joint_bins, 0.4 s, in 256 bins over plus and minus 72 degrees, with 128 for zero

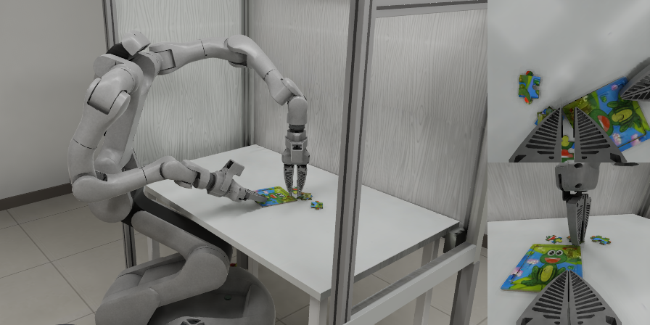R joints -99 -9 -28 -131 -10 -39 8, 431 76 20, 73 50 -47, 56 -83 0, 0. L joints -32 22 125 -82 -51 46 -47, 544 118 36, 0 -1 -100, -100 -5 0, 21. Camera 548 -1704 814, -10 93 -34, 99 11 0

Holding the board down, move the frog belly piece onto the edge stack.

127 128 128 129 128 130 128 0 133 152 108 90 86 168 181 47
